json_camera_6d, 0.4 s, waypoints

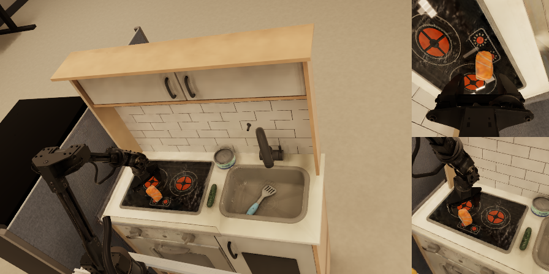R -171 142 1061, 16 53 84, -71 65 -28, 56. Camera 916, -29 -65 -70
{"arm": {"position": [-0.171, 0.142, 1.061], "rotation": [0.687, 0.551, -0.475, -0.710, 0.647, -0.276], "gripper": 0.056}}

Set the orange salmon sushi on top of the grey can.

{"arm": {"position": [-0.164, 0.166, 1.088], "rotation": [0.696, 0.542, -0.471, -0.702, 0.650, -0.291], "gripper": 0.056}}
